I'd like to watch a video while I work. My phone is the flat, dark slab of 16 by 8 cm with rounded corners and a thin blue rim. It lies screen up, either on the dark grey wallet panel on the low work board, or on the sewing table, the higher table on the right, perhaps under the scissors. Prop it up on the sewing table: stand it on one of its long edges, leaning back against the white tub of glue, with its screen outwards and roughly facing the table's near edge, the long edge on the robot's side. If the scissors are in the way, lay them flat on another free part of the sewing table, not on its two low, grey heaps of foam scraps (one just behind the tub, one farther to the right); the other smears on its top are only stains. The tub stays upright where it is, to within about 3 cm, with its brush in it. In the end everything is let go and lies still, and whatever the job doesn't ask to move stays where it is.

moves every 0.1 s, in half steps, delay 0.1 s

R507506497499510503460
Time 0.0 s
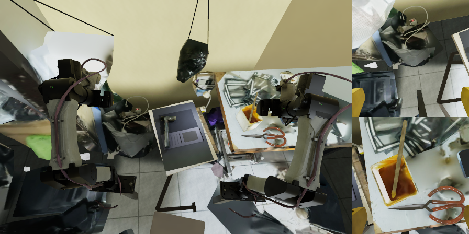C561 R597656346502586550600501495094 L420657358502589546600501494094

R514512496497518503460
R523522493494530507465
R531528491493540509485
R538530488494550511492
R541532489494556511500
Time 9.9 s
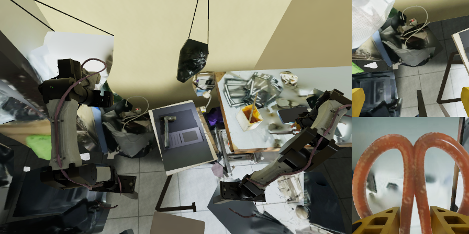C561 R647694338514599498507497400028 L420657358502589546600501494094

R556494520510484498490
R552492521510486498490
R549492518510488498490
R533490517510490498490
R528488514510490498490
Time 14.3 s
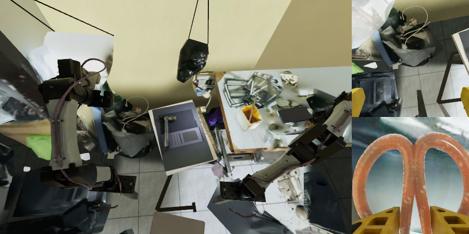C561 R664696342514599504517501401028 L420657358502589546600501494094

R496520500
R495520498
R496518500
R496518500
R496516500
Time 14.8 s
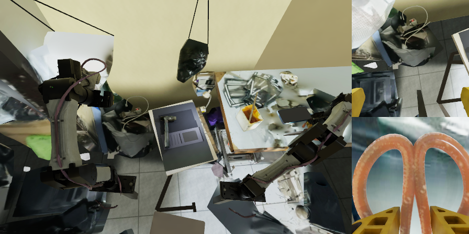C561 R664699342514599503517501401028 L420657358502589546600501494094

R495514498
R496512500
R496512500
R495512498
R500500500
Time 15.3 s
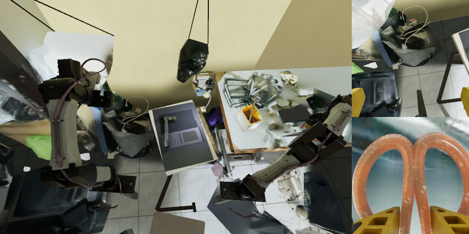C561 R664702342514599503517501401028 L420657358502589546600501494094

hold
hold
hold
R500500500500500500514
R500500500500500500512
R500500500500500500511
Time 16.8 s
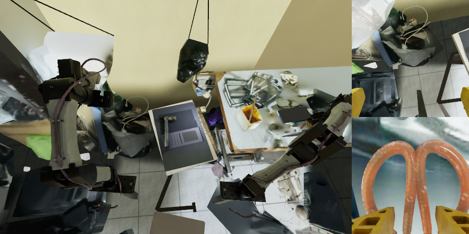C561 R665700342516599505517502401039 L420657358502589546600501494094

R475466508496500506500
R462474518494498507500
R440490534491498510540
R423502550491498510540
R428510550491500510536
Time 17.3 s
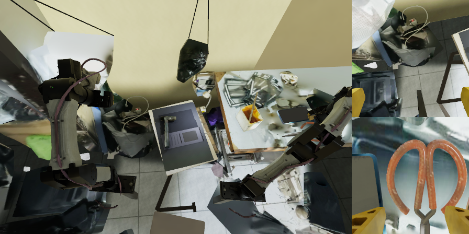C561 R664690345518598507519504402058 L420657358502589546600501494094

R431512547492504508515
R442512542492506506508
R446512538493506503500
R453512533493506503500
R468514516493506503500
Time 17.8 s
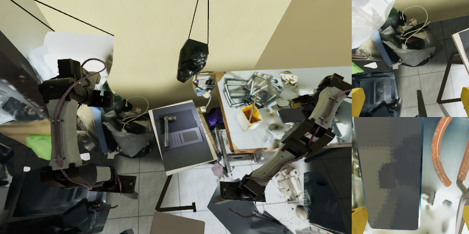C561 R650690358514599507523504403093 L420657358502589546600501494094

R476512510492508501500
R478512509492506501500
R477512512492506501500
R476512510492504501500
R479512507492504501500
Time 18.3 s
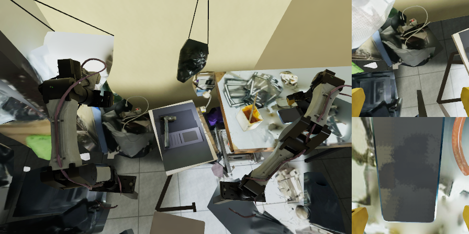C561 R646690362514599508522504403093 L420657358502589546600501494094

R482512503492504501500
R483512505493504499500
R483512507493504499500
R486512504493504499500
R490512498492504501500
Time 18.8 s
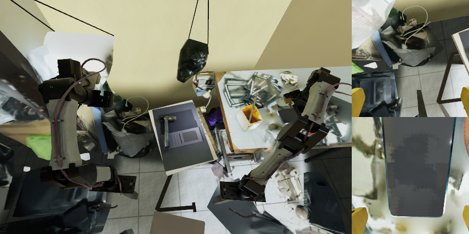C561 R643691364514599508522504403093 L420657358502589546600501494094

R493512494492504501500
R495512493491504499500
R496512495491504499500
R496512495491504499500
R496512495492504501500
R495512493492504501500
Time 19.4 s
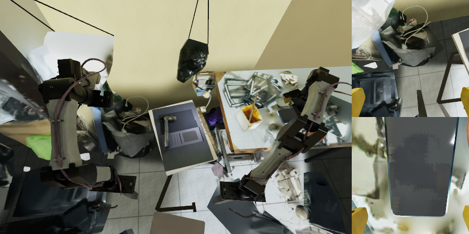C561 R642691365514599508522504403093 L420657358502589546600501494094

R495510493494502500500
R495510493494502500500
R495510493494502500500
R494510492492502501500
R492510492492502501500
R492510492492502501500
R495510493494502500500
R495510493494502500500
R495510493494502500500
R492510492492502501500
R494510492492502501500
R495510493492502501500
R495510493494502500500
R496510495493502499500
R496510495493502499500
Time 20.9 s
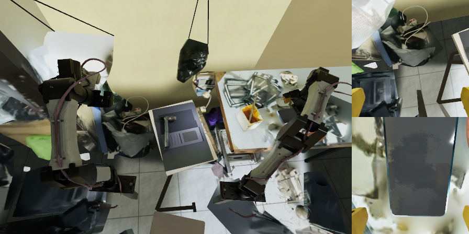C561 R642691365513599507522504403093 L420657358502589546600501494094

R496510495494502500500
R496510495494502500500
R498516494494504500500
R500520494494504500500
R500524494494504500500
R501528491494504500500
R503528492496504500500
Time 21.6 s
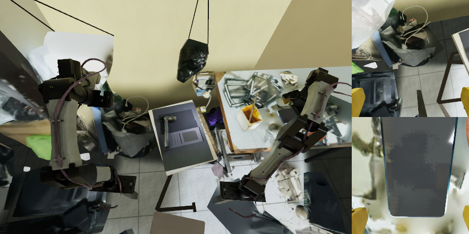C561 R642692364513599506522503402093 L420657358502589546600501494094

R506524493
R507520495
R505518496
R505516496
R507514495
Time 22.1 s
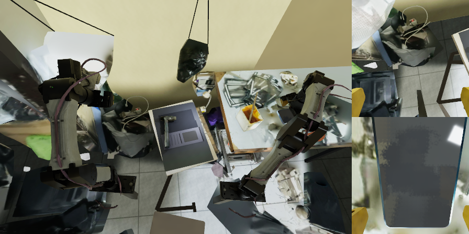C561 R642696364512599504522501402093 L420657358502589546600501494094

R507512495
R506512493
R505512491
R506510493
R506508493
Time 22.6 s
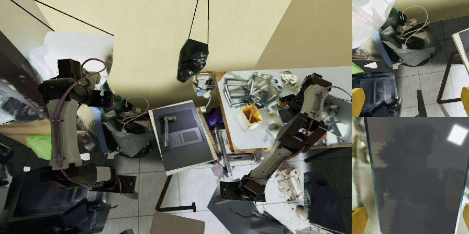C561 R642700365512599504521501402093 L420657358502589546600501494094

R504510494
R504510494
R503510492
R500500500500500500500
hold
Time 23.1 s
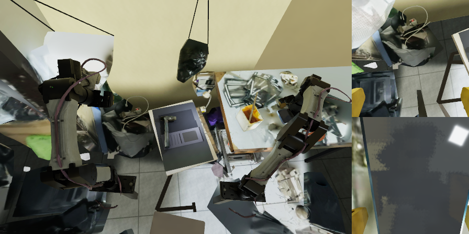C561 R643702365512599505521502402093 L420657358502589546600501494094

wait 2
R499504498
R499504498
R499504498
R499504498
R499504498498500501460
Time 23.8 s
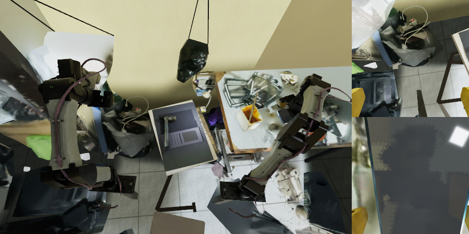C561 R643701365513599505521503402093 L420657358502589546600501494094

R499504498498500501460
R499504503500500500460
R499504503500500500460
R499504503500500500460
R500504500500500500460
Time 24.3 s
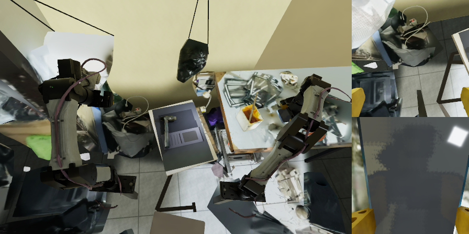C561 R643701364513599504521501402072 L420657358502589546600501494094

R498492501
R497482499503500501490
R486464493508500503490
R479448485515500505490
R461428473526500506490
R444410459538500508490
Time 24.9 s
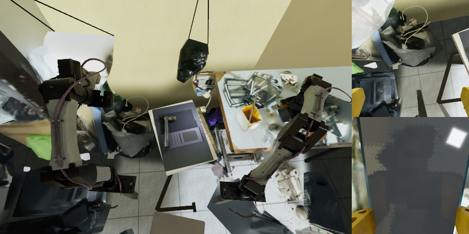C561 R642701365511599505521503402072 L420657358502589546600501494094

R430398447549500508490
R430396451557500506490
R431410460559498506490
R435424469557498506490
R448444485547496504490
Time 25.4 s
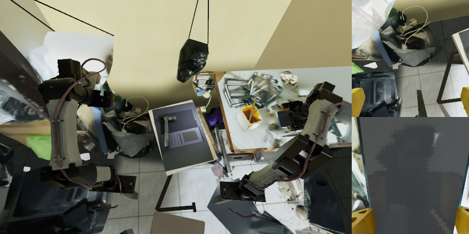C561 R629687352504596526518525405072 L420657358502589546600501494094

R448448489549496503490
R443448487552496504490
R452452490547496504490
R443448489552498504490
R437450494556496505490
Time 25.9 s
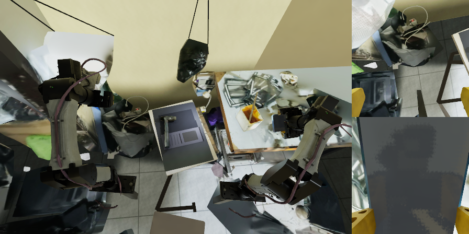C561 R617680343499587549516549414072 L420657358502589546600501494094

R446464496547496504490
R438464498550496505490
R437468505554496505490
R446474505547494504490
R440476506552494504490
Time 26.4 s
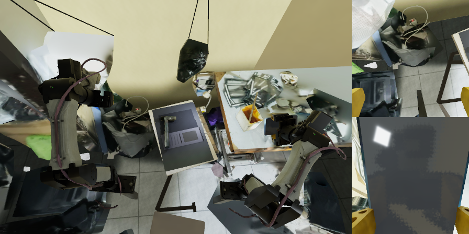C561 R604679338494574567512567427072 L420657358502589546600501494094

R437476516555492503490
R441484514551490502490
R445478514547490504490
R459472522546492500490
R461476521543492499490
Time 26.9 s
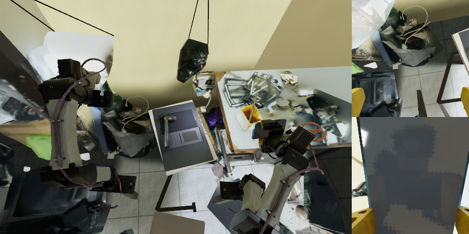C561 R593682335490559580509581442072 L420657358502589546600501494094

R465478519541492500490
R480468519536494498490
R484466520533494497490
R484464520533492495490
R481468517533492495490
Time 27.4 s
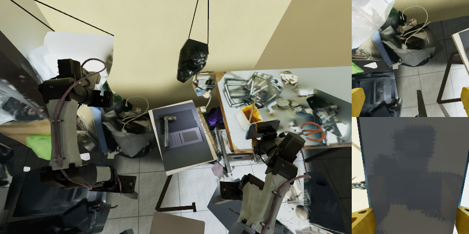C561 R588684335488551585507586450072 L420657358502589546600501494094

R480470515531492496490
R480470515531492496490
R482470514531492496490
R488466514528494495490
R495464513526496494490
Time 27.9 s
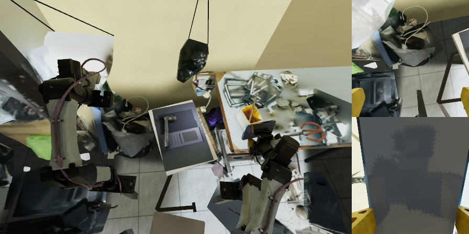C561 R584686336485544588506590456072 L420657358502589546600501494094

R497460514525496492490
R497462514522494491490
R497464514522494491490
R496466512522494491490
R496466512522494491490
R496466512522494491490
R493470514522494491490
R491474515522492491490
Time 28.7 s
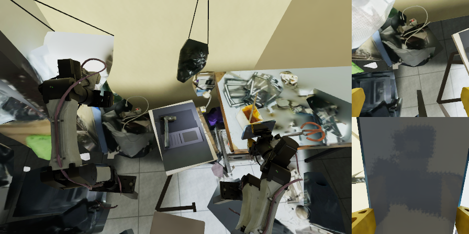C561 R584685336485543589505590458072 L420657358502589546600501494094

R493478514521492493490
R497482514519496494490
R499484513519496494490
R498482512518496492490
R498482512518496492490
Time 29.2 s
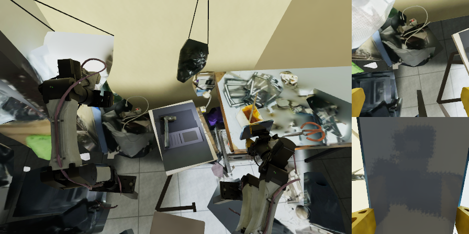C561 R582687336483541590506591460072 L420657358502589546600501494094

R498482512518496492490
R498482512518496492490
R498484512518496492490
R498484512518496492490
R498482512518496492490
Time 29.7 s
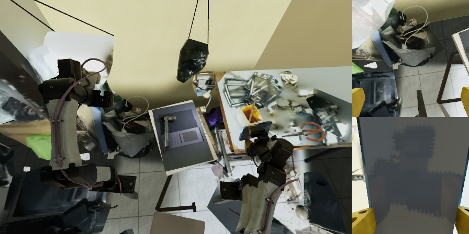C561 R582690336483540590506592460072 L420657358502589546600501494094

R498486512517496493490
R499492509515496494490
R500500500500500500490
R500500500500500500490
hold
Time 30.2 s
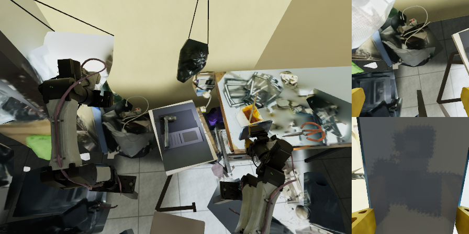C561 R583690337483538591508593463072 L420657358502589546600501494094

hold
R500496500500500500522
R499494503500500500522
R500490504500500500520
R499504503492502501500
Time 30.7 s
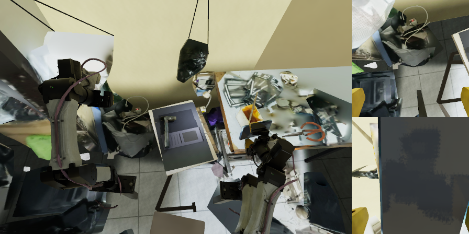C561 R582687337482535592509594466092 L420657358502589546600501494094

R499504503490500496500
R497504503487498490500
R496504500483494481500
R493506499482492473500
R494508496477492466500
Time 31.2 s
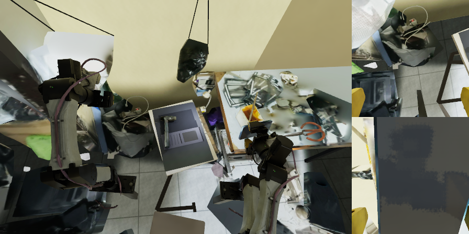C561 R581688338482543589512590459093 L420657358502589546600501494094

R496510495478492464500
R502512495477494460500
R507512495477498460500
R509516496476500458500
R513518495474504459500
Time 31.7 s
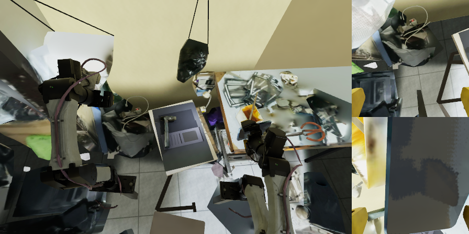C561 R577691337484559579533579448093 L420657358502589546600501494094

R516518497474508459500
R519516499474510459500
R522504500477514460500
R524496496479516465500
R526466489487516473500
